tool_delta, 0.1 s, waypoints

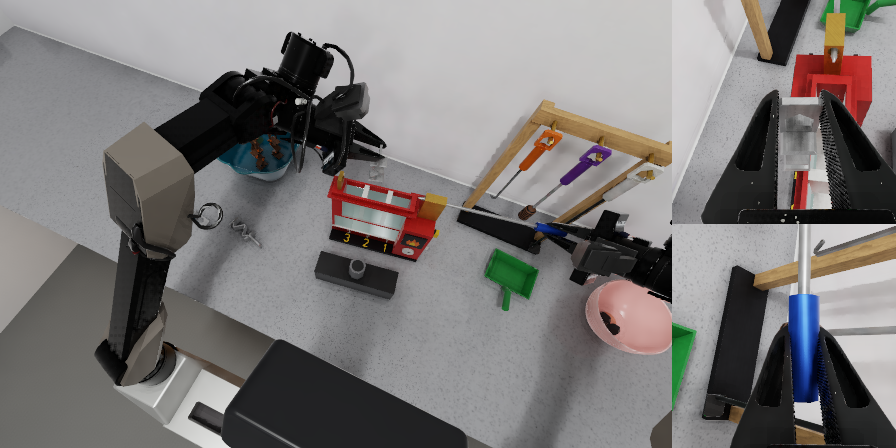R 388 519 230, -51 54 67, 20 -68 70, 15. L 71 430 337, 89 44 -7, -15 14 -98, 22. Camera 727, 0 91 42, 100 0 0

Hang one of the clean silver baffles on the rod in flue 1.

R500500500500501500485 L513512522492506496478
